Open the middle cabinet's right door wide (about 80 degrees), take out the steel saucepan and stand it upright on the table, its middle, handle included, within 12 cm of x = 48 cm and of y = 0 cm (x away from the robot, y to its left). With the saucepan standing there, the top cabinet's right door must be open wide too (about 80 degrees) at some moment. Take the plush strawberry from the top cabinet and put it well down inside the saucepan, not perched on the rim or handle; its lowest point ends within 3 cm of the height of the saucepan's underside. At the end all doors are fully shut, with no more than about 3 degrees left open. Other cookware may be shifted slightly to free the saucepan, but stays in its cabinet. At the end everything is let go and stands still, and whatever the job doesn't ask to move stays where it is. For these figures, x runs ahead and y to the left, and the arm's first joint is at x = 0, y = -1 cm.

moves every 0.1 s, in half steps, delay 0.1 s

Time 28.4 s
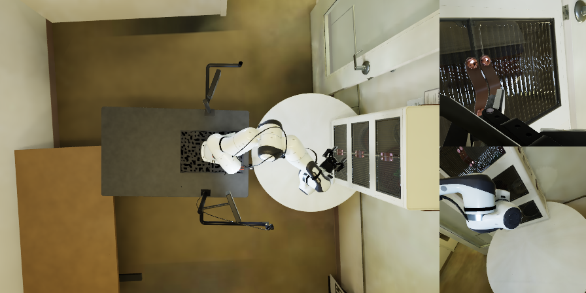C591 R688900234573514566435488575090e562823250

R531500480482510485500e511522524
R522498487487508490500e506514515
R516498490491506495500
R513496492493504495500
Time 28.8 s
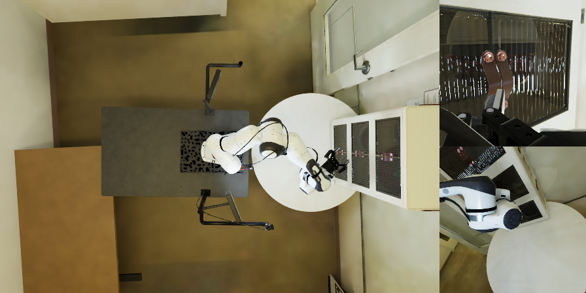C591 R691901231576514563437497577090e563826253

R511496492494504497500
R511496492494504497500
R511496494496504497500
R511498494496504497500
R511498496496504497500
R511498496496504497500
R511496496496504497500
R511496496496504497500
R511496496496504497500
R511496496496504497500
R511496496496504497500
R511498496
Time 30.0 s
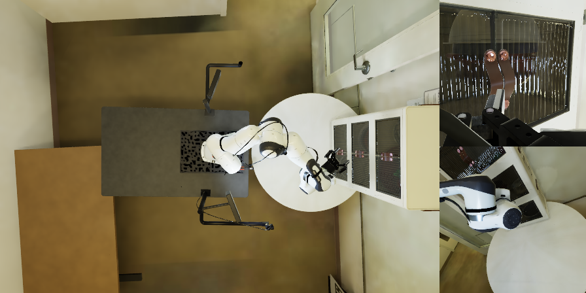C591 R692901231577514562437498578090e563826254

R507500497
R505500497
R502502498
R500500498
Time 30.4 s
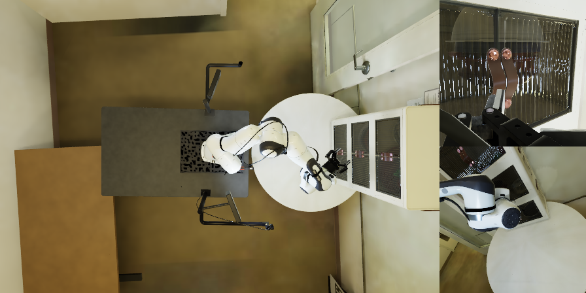C591 R692900231578514562438499578090e564826254

hold
R520500499501500496500
R538502500503500494500
R548504501503500494500
R540508500
R536510499505498497500
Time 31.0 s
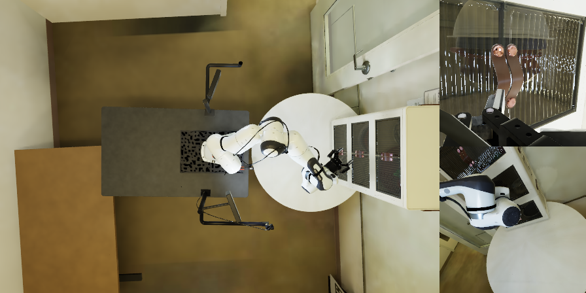C591 R696899231578512561438501579090e565828255

R533508497507498497500
R533504497508500497500
R529502496508498497500
R527502496508498499500
